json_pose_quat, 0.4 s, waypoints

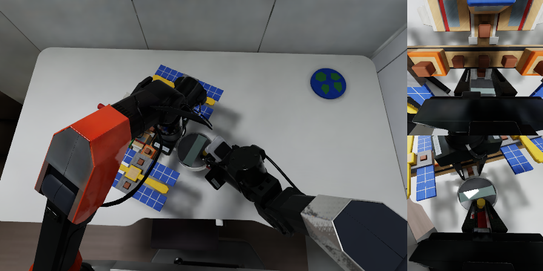R 322 26 105, 50 64 -58, 79 -61 1, 15. L 363 121 74, 3 7 -100, 93 -37 0, 38. Camera 178 23 690, 32 2 -95, 8 -100 0
{"right": {"position": [0.322, 0.026, 0.105], "rotation": [0.199, -0.797, -0.395, -0.410], "gripper": 0.015}, "left": {"position": [0.363, 0.121, 0.074], "rotation": [0.020, -0.828, -0.559, -0.034], "gripper": 0.038}}

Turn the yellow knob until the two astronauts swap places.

{"right": {"position": [0.323, 0.026, 0.105], "gripper": 0.030}, "left": {"rotation": [0.021, -0.827, -0.560, -0.035], "gripper": 0.001}}
